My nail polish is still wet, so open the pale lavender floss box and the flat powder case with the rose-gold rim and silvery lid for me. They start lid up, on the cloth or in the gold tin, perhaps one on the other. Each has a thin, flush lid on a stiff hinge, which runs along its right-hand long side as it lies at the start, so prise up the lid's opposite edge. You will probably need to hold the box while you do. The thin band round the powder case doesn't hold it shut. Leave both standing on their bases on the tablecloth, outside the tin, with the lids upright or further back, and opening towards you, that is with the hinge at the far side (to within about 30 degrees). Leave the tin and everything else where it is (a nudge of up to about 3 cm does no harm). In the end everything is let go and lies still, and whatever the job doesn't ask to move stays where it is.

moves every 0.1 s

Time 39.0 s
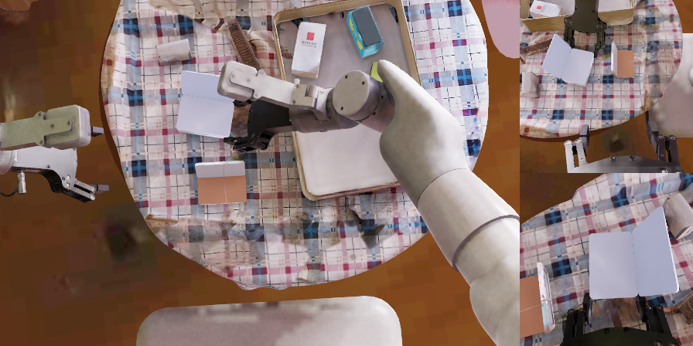C579 R491785327432573510515500599053e565693259 L448753305564576509514500401071e393674227

R500507500 L498500500e497494501
R500506501 Le497494501
R500505501 L497500501
R500503501
hold
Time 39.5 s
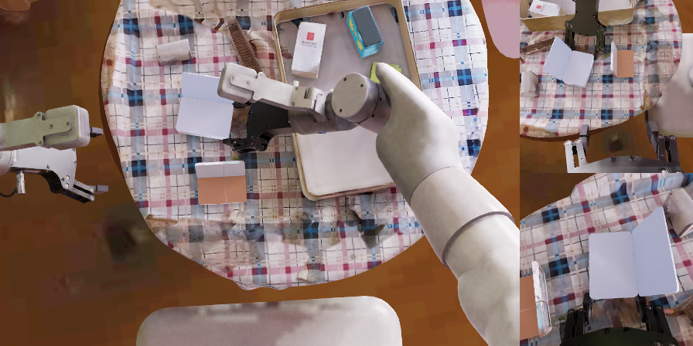C579 R490787327432573510515500599053e563693260 L448753305564576509514500401071e392672228

hold
hold
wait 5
R501501500500500499514
R501500500500500499512
R501500500500500500509
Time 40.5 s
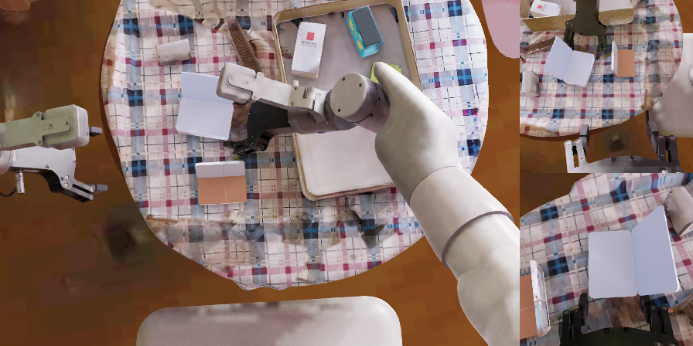C579 R491787327433573510515500599063e563693260 L447753305564576509514500401071e392672228

hold
hold
hold
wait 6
R509490500
R518480500
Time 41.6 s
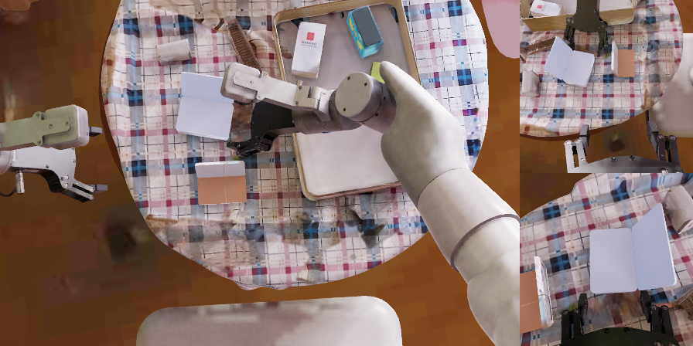C579 R493785327433573510515500599063e567693258 L447753305564576509514500401071e392672228

R523468500
R522461497
R526456493501500501506
R529455488501500500506
R534458483501499500505
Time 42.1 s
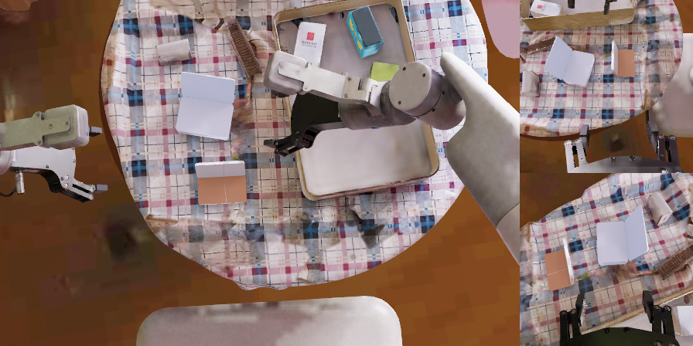C579 R507765322433573510516500599069e590693250 L447753305564576509514500401071e392672228

R536460480
R523477488
R506492496
R497498499
R498498500
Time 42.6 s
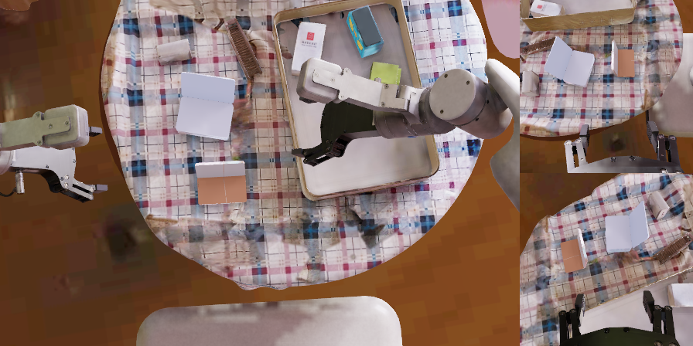C579 R515758318433573510515500599070e600690245 L447753305564576509514500401071e392672228

R498499500
R498499500
R498498500
R499498500
R499499500
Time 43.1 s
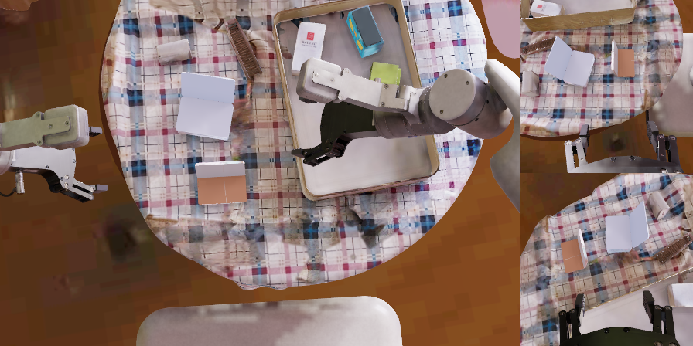C579 R515758318433573510515500599070e600690245 L447753305564576509514500401071e392672228

hold
R498498500
R498498500
R499498500
R499499500
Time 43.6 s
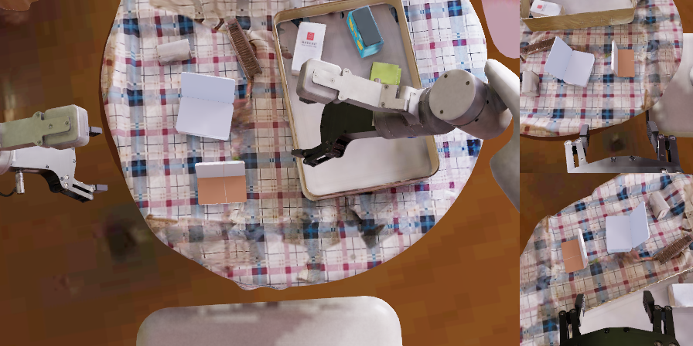C579 R515758318433573510515500599070e600690244 L447753305564576509514500401071e392672228

R499499501
R498498501
R498498501
R498498501
R498498501
R499498501
done
